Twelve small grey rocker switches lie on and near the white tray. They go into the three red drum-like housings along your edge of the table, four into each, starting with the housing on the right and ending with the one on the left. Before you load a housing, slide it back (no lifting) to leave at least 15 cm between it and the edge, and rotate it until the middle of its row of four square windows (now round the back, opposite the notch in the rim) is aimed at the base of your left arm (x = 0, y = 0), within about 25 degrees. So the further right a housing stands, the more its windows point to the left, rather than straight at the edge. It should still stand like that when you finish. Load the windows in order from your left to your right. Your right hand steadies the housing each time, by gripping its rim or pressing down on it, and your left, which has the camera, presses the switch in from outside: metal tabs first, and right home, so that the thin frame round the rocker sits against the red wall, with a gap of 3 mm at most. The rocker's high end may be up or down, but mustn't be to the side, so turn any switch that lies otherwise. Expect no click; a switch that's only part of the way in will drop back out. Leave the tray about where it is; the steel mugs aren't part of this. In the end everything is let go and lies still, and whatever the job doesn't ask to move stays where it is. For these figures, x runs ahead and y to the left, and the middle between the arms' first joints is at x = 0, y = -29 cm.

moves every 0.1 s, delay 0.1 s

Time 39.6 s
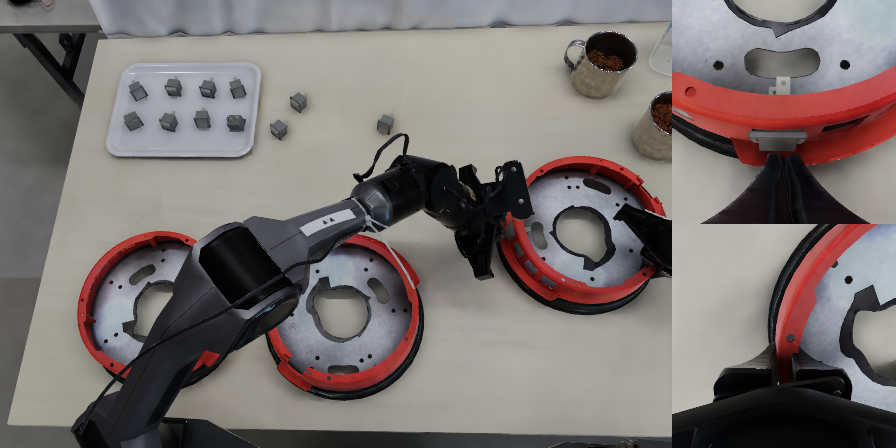C567 R597700313500600497427502568009 L548701327555583503505500400003

R498506502
R498505502
R498505502
R498506502
R498506502500501500490 L494493504499499500500
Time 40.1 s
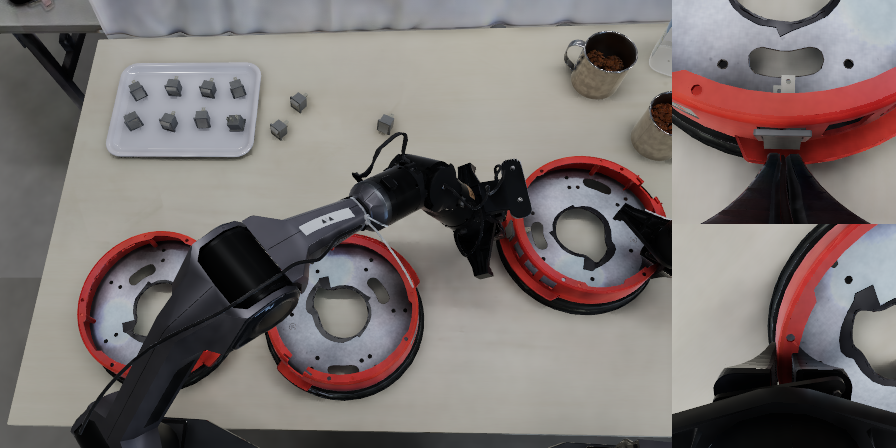C567 R597700313500600497427502568009 L547701327555583503505500400003

R498506502 L487485509499497501500
R498506502 L479484519497493501523
R498506502 L473487526496490502523
R498506502 L469493531495488503511
